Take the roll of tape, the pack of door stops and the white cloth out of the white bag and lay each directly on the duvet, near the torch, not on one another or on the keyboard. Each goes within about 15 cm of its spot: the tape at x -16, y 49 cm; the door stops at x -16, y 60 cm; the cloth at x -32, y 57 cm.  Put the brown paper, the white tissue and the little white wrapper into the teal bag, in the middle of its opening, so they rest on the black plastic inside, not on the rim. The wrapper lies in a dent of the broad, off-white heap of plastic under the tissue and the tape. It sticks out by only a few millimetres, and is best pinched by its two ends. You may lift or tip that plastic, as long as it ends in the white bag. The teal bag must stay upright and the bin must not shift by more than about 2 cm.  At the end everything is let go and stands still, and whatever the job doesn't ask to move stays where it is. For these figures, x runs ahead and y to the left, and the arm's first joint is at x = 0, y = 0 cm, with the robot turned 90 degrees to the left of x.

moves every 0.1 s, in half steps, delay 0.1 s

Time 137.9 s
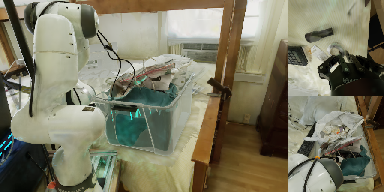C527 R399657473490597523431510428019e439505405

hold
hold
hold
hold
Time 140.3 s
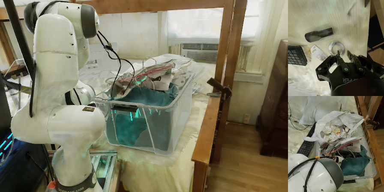C527 R399656473490597522432509428033e440505404

R523368502499502498500
R544344505496504493500
R558340505493506490500
R560344508491508489500
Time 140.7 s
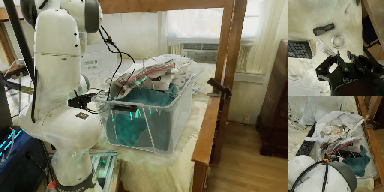C527 R398639477488597519428505431033e444498393

R560350511491508489500
R557350522492508488500
R554344532492508488500
R551340538492510488500
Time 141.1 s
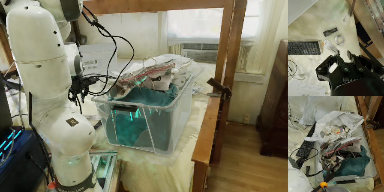C527 R404618478492599512424502435033e436491375

R551338541492512491500
R550338544493512493500
R557342547492514495500
R560344549491516497500
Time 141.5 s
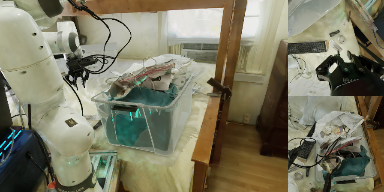C527 R409596482497600507421502439033e429490367

R575354554489518498500
R593362559490522495500
R602396562492522498500
R607428562494522502500
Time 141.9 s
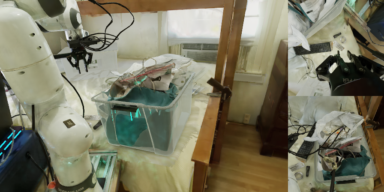C527 R417574487500600501417501444033e431490369

R607452559495522503500
R584474548497518502500
R584482545497516502500
R591486541497516499500
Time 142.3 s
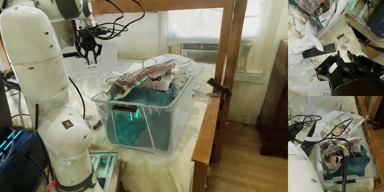C527 R429567492499600497413498452033e439491375

R605488541497518499500
R591490537499516498500
R596494533500518500500
R601496530501522497500
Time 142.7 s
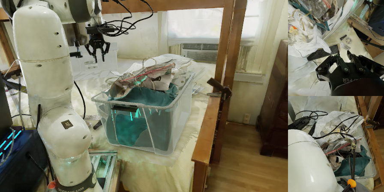C527 R440565495499600495410497457033e445492379

R613494527501526494500
R593496523502522496500
R596498519502522496500
R602498514501526494500
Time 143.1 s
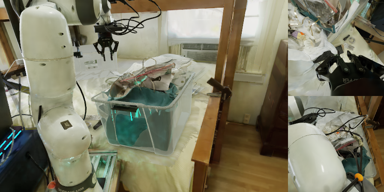C527 R451564497499600495406497466033e449493381

R616500513503530493500
R597500513503524493500
R600502511503524493500
R604502509503526493500
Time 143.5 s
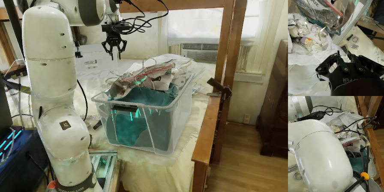C527 R463564497500600495403499476033e451494382

R615502509503530493500
R598502508503524493500
R603506507503524493500
R605510508503526493500
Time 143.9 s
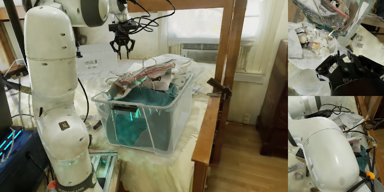C527 R474564497501600496401501487033e454494382

R617510507502530492500
R598510508503524493500
R601516508504522495500
R604522506504522495500
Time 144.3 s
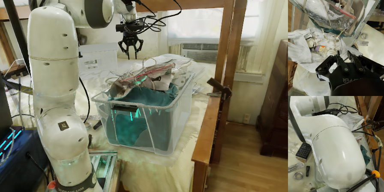C527 R486565496503600495400503498033e457495383

R617528507506524494500
R598524511506518494500
R599534512507516496500
R600542514509514496500
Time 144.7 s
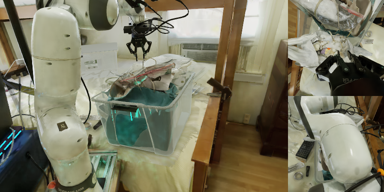C527 R497567495503600495400503506033e460496383

R606546512509512496500
R595542510508510497500
R588542507507508496500
R578538506507506496500
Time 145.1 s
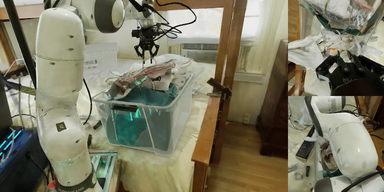C527 R506572495502600497401502512033e464498384

R572534508507504496500
R566532507506504494500
R564530506506502494500
R559526507506502494500
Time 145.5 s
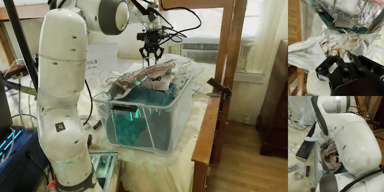C527 R512575495501600499401501515033e467499385

R555524505506500494500
R554524506504500495500
R553524504504500495500
R553524504504500495500
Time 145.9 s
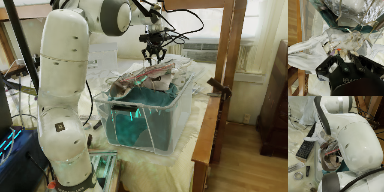C527 R515577495501600499401501516033e468500385

R549520506506500494500
R545518507505498492500
R540514507503498493500
R537514505503498493500
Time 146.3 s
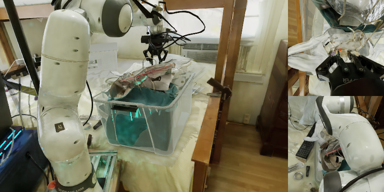C527 R517578495500600500401500517033e469500385

R537512505503498493500
R537512505503498493500
R531512504
R521510503
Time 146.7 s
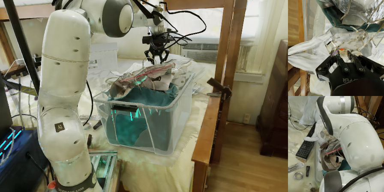C527 R520579495502600501401502517033e470500385

R509506503
hold
R497496502
R497496502
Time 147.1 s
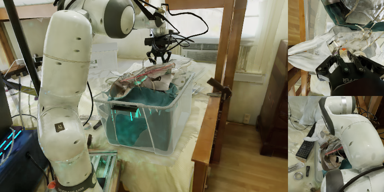C527 R522581495503600501401503516033e471501386

R497496502
R497496499
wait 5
R505518497
R509534496
R509538496
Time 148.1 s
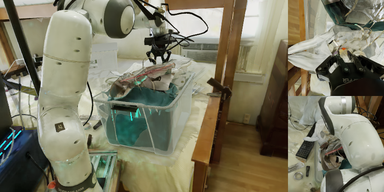C527 R522580495504600501401503516033e471501386

R509546499
R507546503
R507542503
R504536502
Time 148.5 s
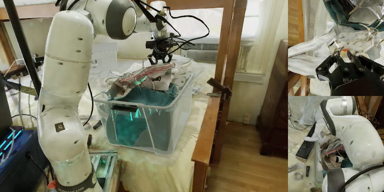C527 R523585495503600500401503516033e472502386

R504528502
R501526502
R499526503
R498528501
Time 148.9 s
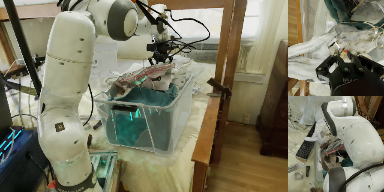C527 R524588495503600500401503516033e473502387

R498528501
R498524501
R499518503
R499514503
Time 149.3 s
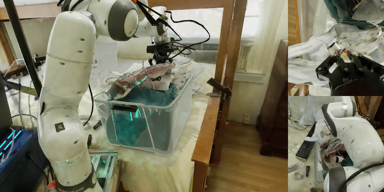C527 R524590495503600500401503516033e473503387

R499512503
R499512503
R499512503
R498510501
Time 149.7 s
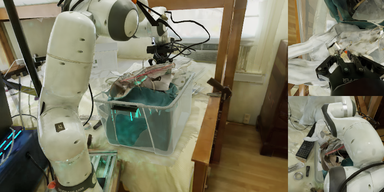C527 R524591495503600501401503516033e473503387

R498508501
hold
hold
hold
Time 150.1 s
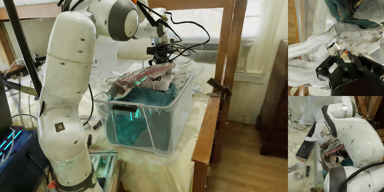C527 R524592495503600501401503515033e473503387

hold
R493502497
R488504496
R487504494
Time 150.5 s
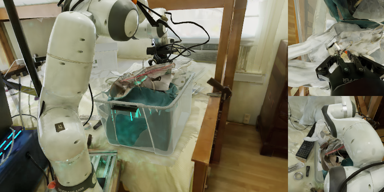C527 R524592495504600501401503516033e473503387

R483504492
R477506491
R477506491
R475510490
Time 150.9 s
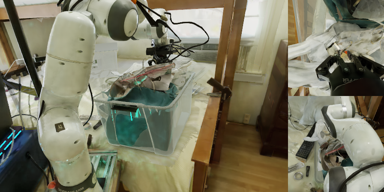C527 R523593495504600502401504516033e473502387

R472514487
R474512489
R475512488
R475512488
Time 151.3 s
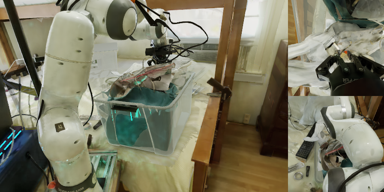C527 R523593495505600503401505516033e472502386

R475512488
R475512488
R477512486
R478512488
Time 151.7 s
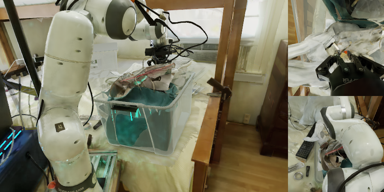C527 R523593495505600503401505516033e472502386

R478512488496500505500
R478512488496500505500
R478512488496500505500
R478512488496500505500
R478512488496500505500
R478512488496500505500
R478512488496500505500
R478512488496500505500
R478512488496500505500
R483512485496500505487
R488510482496500505487
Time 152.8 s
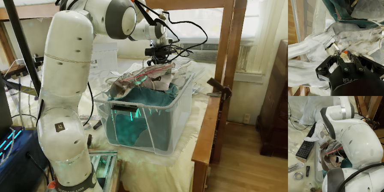C527 R522593495505600503401505516031e472501386

R490512480496500505490
R485514481497500507500
R486514483497500507500
R486514483497500507500
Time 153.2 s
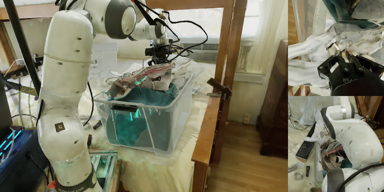C527 R523592495506600503402505516019e472501386

R486512483497500507500
R486512483497500507500
R486512483497500507500
R486512483497500507500
R486512483497500507500
R486512483497500507500
R486512483497500507500
R486512483497500507500
R486512483497500507500
R486512483497500507500
R486512478497500507500
R484510475497500507500
R484502475497500507500
R484494472497500507500
R483486473497500507500
R483480473497500507500
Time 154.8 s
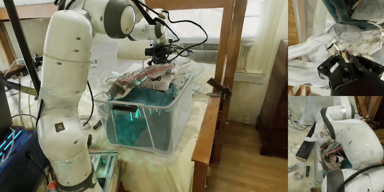C527 R523592494506600503402505517019e471501385

R483472473497498507500
R485464474497498507500
R489468476496498505500
R494470480498498504500
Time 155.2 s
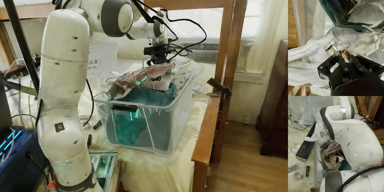C527 R521591493505600502402505518019e470500384

R495476484499496506500
R495480484499496506500
R496482486499496506500
R496480486499496506500
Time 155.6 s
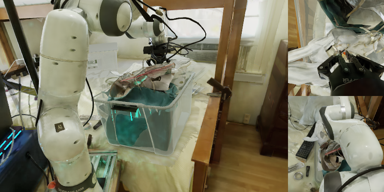C527 R521590492505600502402505518019e469499384

R498482489
R498484494
R497490499
R498498501
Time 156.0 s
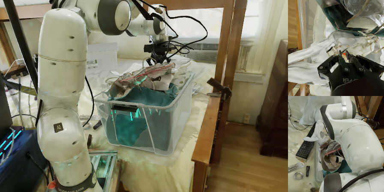C527 R521588490503600501401503516019e468499383

hold
R502502503
R502502503
R502502503
R502502503
R502502503
R502502503
R502502503
R502502503
R497492502500490500540
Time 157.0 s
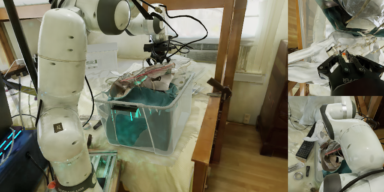C527 R520587490503600501401503516019e468498383

R493480500500480500540
R487482499500468500539
R482486495499460498530
R485492491499464498522
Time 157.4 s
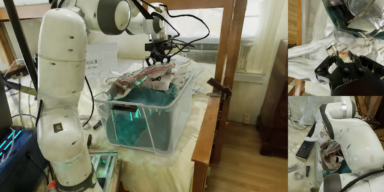C527 R520586491503600501400503505044e468498383

R482496488499462498513
R482498483499460498505
R481500481498464497500
R485498481498476497500
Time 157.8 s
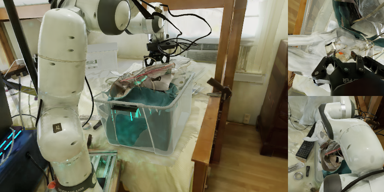C527 R518586491502600502401502486062e468498382

R489496483498488497500
R494496483499494496500
R495496484
R495496484
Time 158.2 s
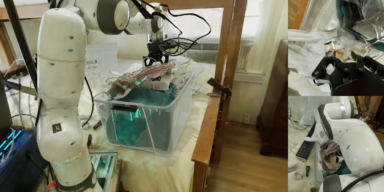C527 R517586491502600501402502478062e468498382

R496496486
R497496488
R497496492
hold
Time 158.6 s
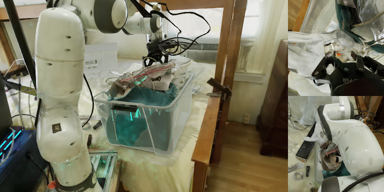C527 R516586489503600500403503478062e466497381

hold
R503502505
R503504505
R502502506
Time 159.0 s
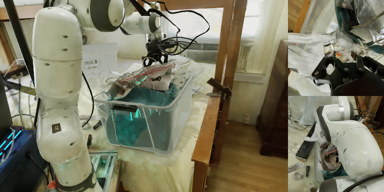C527 R516585488504600501403504478062e465496380

R501502504
R501502504
R501502504
R501502504
R501502504
R508504512501516502472
R515506519501530502472
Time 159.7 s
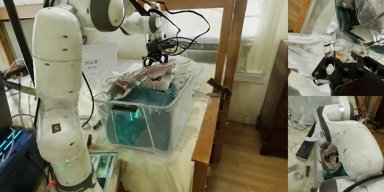C527 R516586488504600501403504478060e465497380

R522508526501546502475
R528508532501552502485
R531512533500552500494
R530512531499548498500
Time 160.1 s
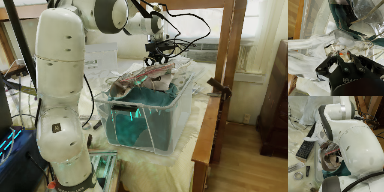C527 R518586491502600503400502496034e467498382

R525512524496538498500
R519514519496526498500
R515516512495516496500
R512518507495510496500
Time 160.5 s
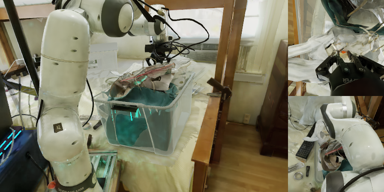C527 R520588493501600503401501512034e470500384

R513520506494508494500
R513516506496506493500
R513510506496506493500
R510506505497506495500
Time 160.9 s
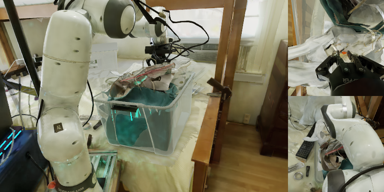C527 R520591494500600503401500514034e471501385

R510504505497506495500
R510502505497506495500
R510502505497506495500
R509502506497504495500
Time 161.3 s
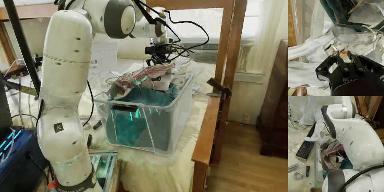C527 R521591494501600502401501515034e472501385

R505502504
R504502502
hold
R502498496
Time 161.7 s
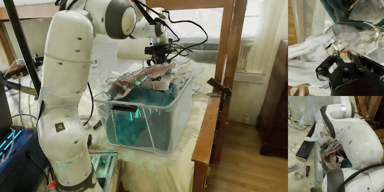C527 R521591495503600502401503516034e472501386

R499498496
R498498494
R497498495
R497498495
